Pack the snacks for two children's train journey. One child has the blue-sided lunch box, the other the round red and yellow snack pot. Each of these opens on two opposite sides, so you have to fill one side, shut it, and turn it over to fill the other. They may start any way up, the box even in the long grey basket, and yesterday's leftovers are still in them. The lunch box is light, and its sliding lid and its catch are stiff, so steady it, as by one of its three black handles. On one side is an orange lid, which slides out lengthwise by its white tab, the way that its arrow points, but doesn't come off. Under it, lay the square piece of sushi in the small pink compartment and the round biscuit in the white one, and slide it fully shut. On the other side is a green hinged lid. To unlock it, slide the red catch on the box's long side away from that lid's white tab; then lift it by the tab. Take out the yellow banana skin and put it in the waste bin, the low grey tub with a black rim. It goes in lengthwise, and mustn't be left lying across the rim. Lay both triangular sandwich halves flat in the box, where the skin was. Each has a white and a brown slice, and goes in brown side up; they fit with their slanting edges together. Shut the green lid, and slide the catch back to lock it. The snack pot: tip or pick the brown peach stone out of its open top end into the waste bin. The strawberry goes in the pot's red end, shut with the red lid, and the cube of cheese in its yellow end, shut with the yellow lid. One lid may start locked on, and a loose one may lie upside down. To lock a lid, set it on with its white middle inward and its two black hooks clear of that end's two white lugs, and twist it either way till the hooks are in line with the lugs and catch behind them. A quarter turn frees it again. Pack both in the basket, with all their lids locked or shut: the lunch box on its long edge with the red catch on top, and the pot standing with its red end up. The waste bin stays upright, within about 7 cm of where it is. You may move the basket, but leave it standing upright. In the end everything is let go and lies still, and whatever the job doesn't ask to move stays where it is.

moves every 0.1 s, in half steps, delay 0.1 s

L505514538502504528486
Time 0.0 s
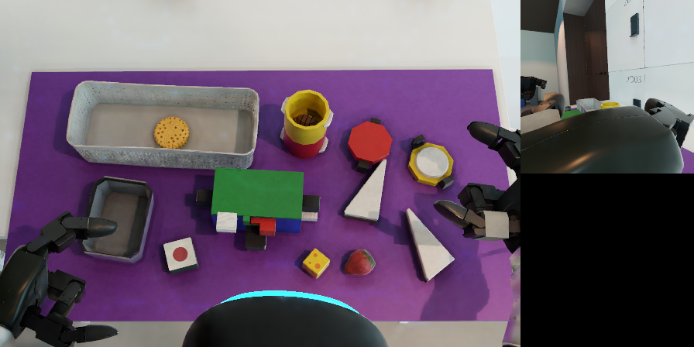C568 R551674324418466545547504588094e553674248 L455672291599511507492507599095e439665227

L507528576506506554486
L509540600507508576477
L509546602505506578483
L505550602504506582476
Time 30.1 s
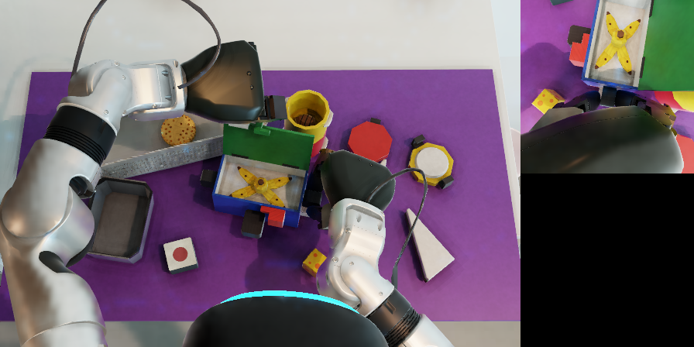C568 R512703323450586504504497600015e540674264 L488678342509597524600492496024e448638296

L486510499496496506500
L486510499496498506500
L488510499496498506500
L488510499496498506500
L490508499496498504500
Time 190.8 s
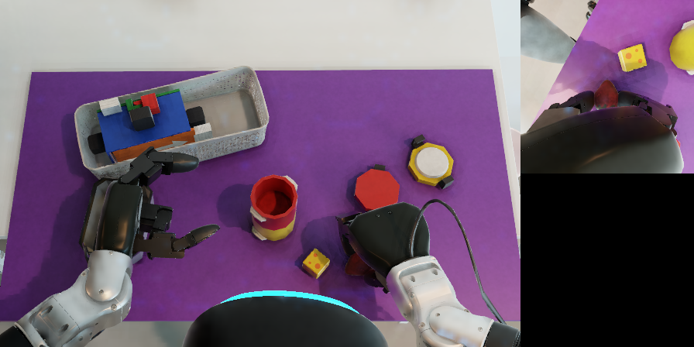C568 R526703303478597489448498585026e570655261 L477676316594514531469504595070e423656254

R469376520502472502490
R454370523500462502490
R447380522496458502490
R428416535496458500490
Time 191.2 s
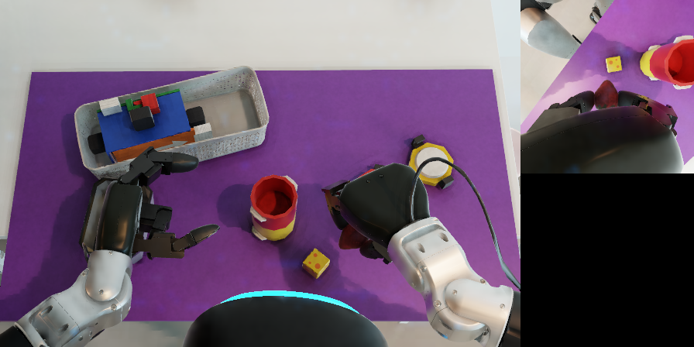C568 R519682308480597487432496573026e570647269 L477676316594514531469504595070e423656254

R415446548496460500490
R402498563496462498490
R405536569494462496490
R443538546496478496490
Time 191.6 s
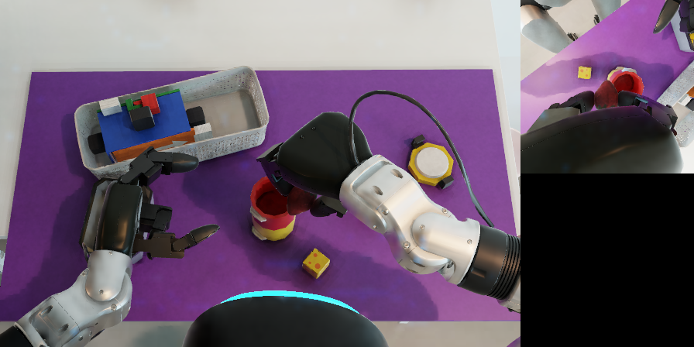C568 R501677317484597481414496552026e562645280 L477676316594514531469504595070e423656254

R484520525498492498490
R507500510
R503494508
R500494506
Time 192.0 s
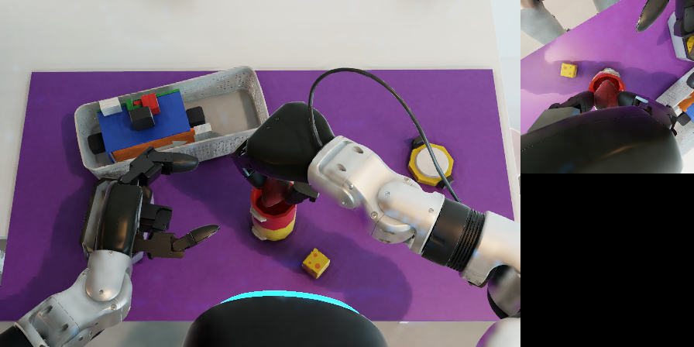C568 R499681319486597479412498548026e556646284 L477676316594514531469504595070e423656254

R501494508
R500492506
R500494504
R498494502
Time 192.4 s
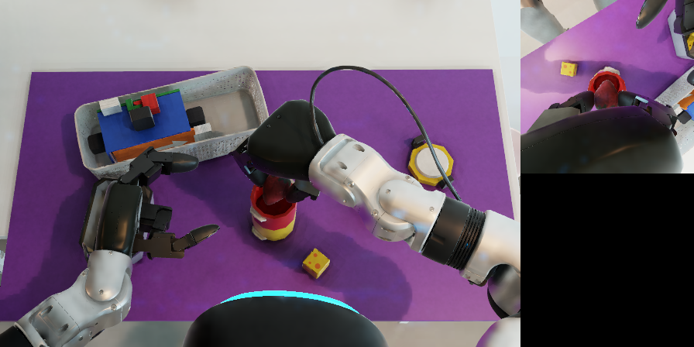C568 R499680320486597480413498549026e556646284 L477676316594514531469504595070e423656254

R498496502
hold
hold
hold
